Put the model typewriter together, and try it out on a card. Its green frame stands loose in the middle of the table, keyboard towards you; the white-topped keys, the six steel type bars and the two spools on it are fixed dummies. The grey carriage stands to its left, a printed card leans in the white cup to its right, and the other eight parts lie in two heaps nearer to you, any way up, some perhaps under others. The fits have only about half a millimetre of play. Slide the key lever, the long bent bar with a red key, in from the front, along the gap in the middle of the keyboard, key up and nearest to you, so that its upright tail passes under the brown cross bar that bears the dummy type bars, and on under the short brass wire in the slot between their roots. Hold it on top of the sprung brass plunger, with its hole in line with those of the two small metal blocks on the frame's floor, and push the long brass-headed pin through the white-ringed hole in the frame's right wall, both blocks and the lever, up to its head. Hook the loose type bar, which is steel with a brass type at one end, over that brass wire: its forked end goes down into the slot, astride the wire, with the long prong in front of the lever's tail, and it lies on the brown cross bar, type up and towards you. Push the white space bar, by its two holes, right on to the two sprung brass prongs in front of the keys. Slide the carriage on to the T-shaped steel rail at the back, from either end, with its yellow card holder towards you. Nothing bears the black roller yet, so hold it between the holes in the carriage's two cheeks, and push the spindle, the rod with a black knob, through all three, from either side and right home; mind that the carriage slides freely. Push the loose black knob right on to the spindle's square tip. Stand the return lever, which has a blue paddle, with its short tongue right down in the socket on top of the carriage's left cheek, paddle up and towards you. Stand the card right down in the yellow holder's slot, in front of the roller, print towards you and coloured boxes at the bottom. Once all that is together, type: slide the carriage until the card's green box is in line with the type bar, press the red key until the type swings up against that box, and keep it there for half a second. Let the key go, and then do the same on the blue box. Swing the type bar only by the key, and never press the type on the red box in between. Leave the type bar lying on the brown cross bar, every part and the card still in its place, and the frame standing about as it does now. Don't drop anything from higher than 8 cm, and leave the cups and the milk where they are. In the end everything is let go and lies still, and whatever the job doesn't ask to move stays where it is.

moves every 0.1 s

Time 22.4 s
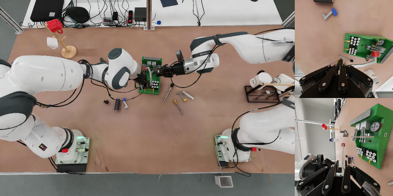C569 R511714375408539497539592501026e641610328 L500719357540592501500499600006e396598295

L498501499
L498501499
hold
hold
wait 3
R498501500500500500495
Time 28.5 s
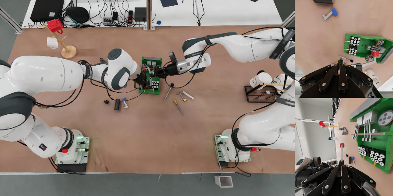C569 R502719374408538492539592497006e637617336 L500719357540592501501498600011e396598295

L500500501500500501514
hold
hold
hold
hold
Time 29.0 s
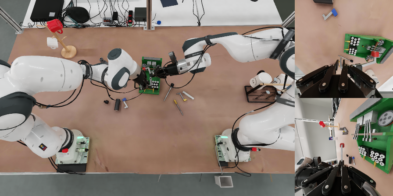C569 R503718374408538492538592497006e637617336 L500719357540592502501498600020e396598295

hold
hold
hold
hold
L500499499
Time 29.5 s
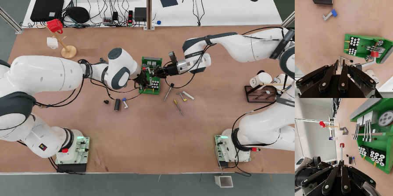C569 R502718374408538492538592497006e637617336 L500719357539592502501498600020e396598295

L500498499
L497492499
L494485499
L489470500499500499500
R500501500502499500494 L485456500499499498500
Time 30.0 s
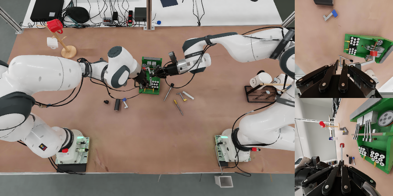C569 R502718374408538492538592498006e637617336 L499716358539592500501499600020e394597293

R500500497509496504494 L482441502497496494520
R501500494517492508494 L481431504494494491520
R503500489530487515494 L481437509488489483519
R505499486539483521494 L482447515483486478505
R507500485548482526494 L482473520479485474500
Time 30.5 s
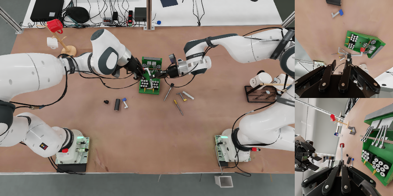C569 R503718370405530489525591534006e638618337 L494696363553585494489514598040e386594286

R508500485552483530494 L482494523477484473500
R507500485552486531494 L487508519481488478500
R506499485552488532494 L492514515486491484500
R505499487542491527494 L499511508492495490500
R504499488533493522494 L504506503496497493500
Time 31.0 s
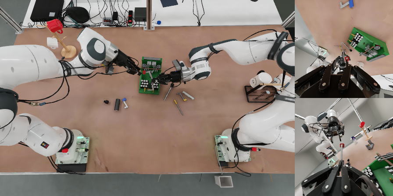C569 R505718365401507485491556582006e644626343 L488697369570570485481537591040e385594290

R503499491520495514494 L506500501499498495500
R502498494511496509494 L506497502501499495500
R502498497505497505494 L505496502501499496500
R502498498503497504494 L505497502501499496500
R502498498501497503494 L503498501501499497500
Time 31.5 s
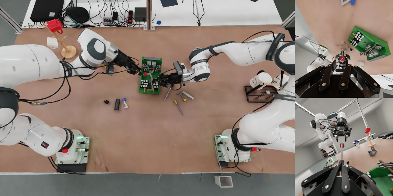C569 R505718363401499483485539591006e646631346 L489697369572568485481539590040e385595291

R502498498501497503494 L502500501
R502499500500498502494
L499502500
L499503500
L499503500
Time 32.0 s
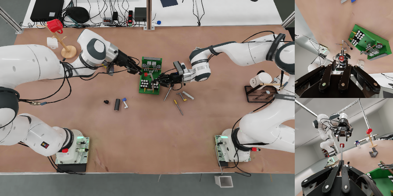C569 R506718363402498482482538591006e648632347 L490696369573566486482539590040e385595291

L499503500
L499502500
hold
hold
hold
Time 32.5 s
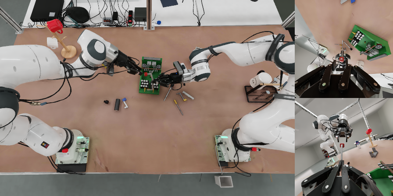C569 R506718363402497482482539590006e648633347 L490697369573567486481539590040e386595291

hold
L501500500500500500495
L502501500500500500495
L506504499
L509507499
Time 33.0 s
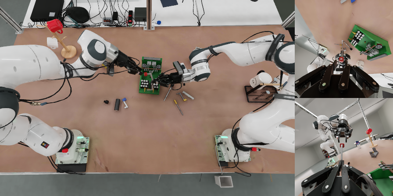C569 R506717363402497482482539590006e648633347 L490698369573567486481539590034e386595291

L512510499499501501500
L514511499
L514509501
L514507503
L514506503
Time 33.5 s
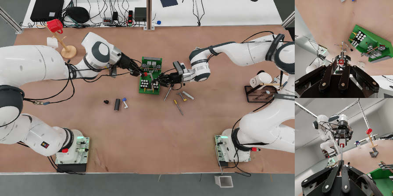C569 R506717363402497482482539590006e648633347 L493701368572568485481539590034e388596293

L514505503
L513504502500500501500
L513504502
L513503502
L511502502
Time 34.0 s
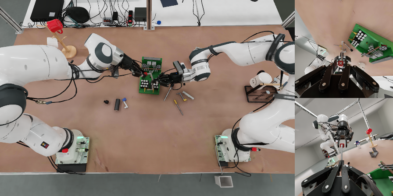C569 R506717364402497482482539590006e648633347 L495703368572568485481539590034e389596295

R500502499 L510501502
R500502498 L508500503
R500502498 L507499503
R500502498 L507499502
R500501498 L507499502
R500501498 L506499502
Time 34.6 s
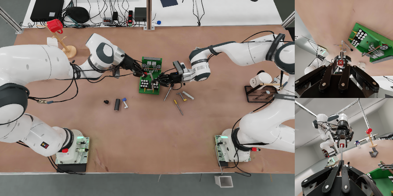C569 R506717363402498481482539590006e648632347 L497703368572568485482539590034e390597296

L504500502
L501500502
hold
L498500501
L498500499
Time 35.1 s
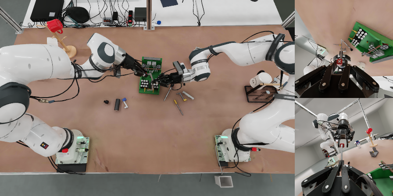C569 R506718363402498481482539590006e648632347 L498703369572568486481539590034e391597296

L499500498
L499500498
L499500498
L498500499
L498500499
L498500499
L498500499
L498500499
L498500499
L498500499
L499500499
L499500498
L499500498
L499500498
L499500498
L499500498500501500466
L499499499500501500466
L499499499500501500467
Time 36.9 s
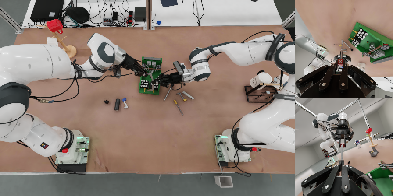C569 R506718363402498481482539590006e648632347 L498704368572568485481540590021e391597296

L499499501500500500480
L499499501500500500480
L499499501500500500480
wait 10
R500499500500500501514
R500499500500500501514
R500500500500500501514
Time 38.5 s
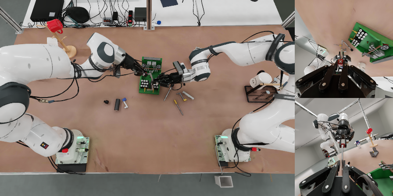C569 R506717363402497481482539590015e648632347 L497703368572568485481540590021e391597296

R500501501500500500505
L502499497
L503499496
L503499496
L503500496
L503500497
L502500497
L502500499
